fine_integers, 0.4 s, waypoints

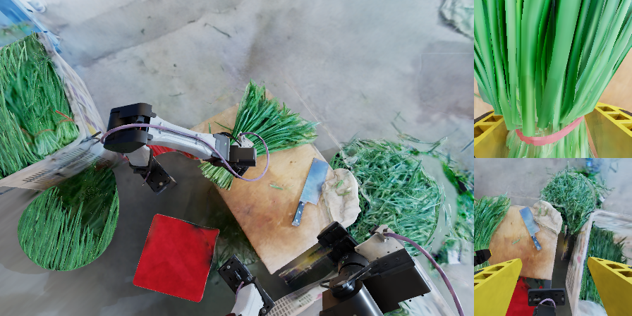R 276 -325 311, 51 -2 -86, 0 -100 3, 94. L 258 75 23, 24 4 -97, 14 -99 -1, 76. Camera 105 -113 898, 19 21 -96, 75 -66 0
27556,-32455,31149,30064,139,8188,9440,25776,7515,2291,-30858,-2141,-3878,7564

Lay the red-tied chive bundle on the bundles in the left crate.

27556,-32454,31152,30064,140,8190,9440,25518,7900,1687,-30805,-2215,-3879,1622
